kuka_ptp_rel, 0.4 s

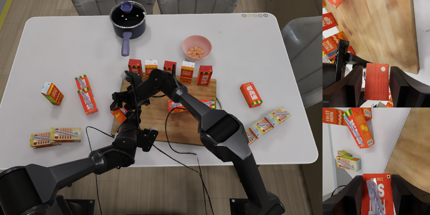R joints 38 136 -115 46 58 4, 356 152 92, -11 69 -71, 19 -69 -70, 41. L joints -52 91 -44 63 41 16, 298 112 105, 68 7 -73, -66 47 -58, 41. Camera -9 -1 863, 43 0 -90, -1 -100 0

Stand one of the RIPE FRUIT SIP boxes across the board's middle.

R: PTP_REL {A1 -0.08, A2 0.02, A3 0.07, A4 -0.03, A5 0.03, A6 -0.03}
R: GRIP(38.6)
L: PTP_REL {A1 -0.16, A2 0.04, A3 0.17, A4 0.37, A5 0.13, A6 -0.53}
L: GRIP(21.3)
